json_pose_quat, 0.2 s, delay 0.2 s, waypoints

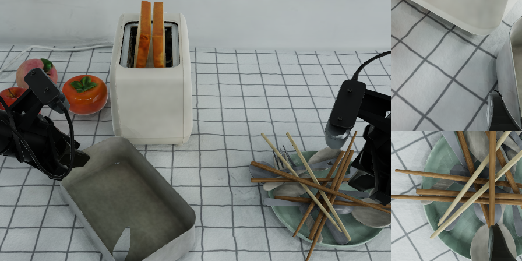R 369 -201 112, 27 16 -95, 88 -44 18, 23. L 453 201 57, 41 -53 -74, -79 -61 0, 24. Camera 12 30 520, 73 -2 -68, -1 -100 2
{"right": {"position": [0.369, -0.201, 0.112], "rotation": [0.007, 0.833, 0.530, 0.158], "gripper": 0.023}, "left": {"position": [0.453, 0.201, 0.057], "rotation": [0.158, 0.837, -0.412, 0.323], "gripper": 0.024}}

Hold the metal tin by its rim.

{"right": {"position": [0.367, -0.201, 0.110], "rotation": [0.004, 0.835, 0.528, 0.157]}, "left": {"position": [0.451, 0.200, 0.053], "rotation": [0.158, 0.837, -0.414, 0.321], "gripper": 0.020}}
